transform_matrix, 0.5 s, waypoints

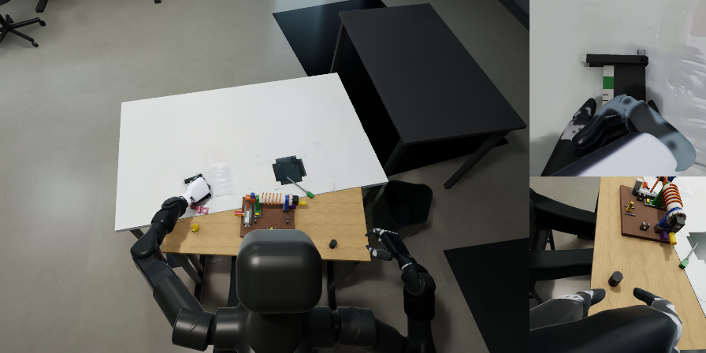R 297 -348 196, 24 70 -68, 96 -5 29, 30, tips -22 104 164, -24 155 181, -27 98 112, -47 103 114, -64 103 107. L 617 325 28, 42 24 -87, 44 -90 -3, 65, tips 47 96 160, 49 181 162, 42 111 103, 62 113 95, 77 117 89. Camera -90 27 1272, 52 -1 -85, -1 -100 0
right matrix: -0.170 0.956 0.241 0.297 0.715 -0.048 0.697 -0.348 0.678 0.291 -0.675 0.196; gripper: 0.030; thumb: -0.022 0.104 0.164; index: -0.024 0.155 0.181; middle: -0.027 0.098 0.112; ring: -0.047 0.103 0.114; little: -0.064 0.103 0.107
left matrix: 0.791 0.441 0.424 0.617 0.371 -0.897 0.241 0.325 0.486 -0.033 -0.873 0.028; gripper: 0.065; thumb: 0.047 0.096 0.160; index: 0.049 0.181 0.162; middle: 0.042 0.111 0.103; ring: 0.062 0.113 0.095; little: 0.077 0.117 0.089

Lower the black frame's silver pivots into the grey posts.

right matrix: -0.175 0.955 0.240 0.296 0.715 -0.044 0.698 -0.347 0.677 0.294 -0.675 0.194; gripper: 0.035; thumb: -0.022 0.105 0.164; index: -0.024 0.154 0.181
left matrix: 0.798 0.435 0.417 0.623 0.363 -0.899 0.244 0.326 0.481 -0.043 -0.876 0.010; gripper: 0.071; thumb: 0.048 0.097 0.160
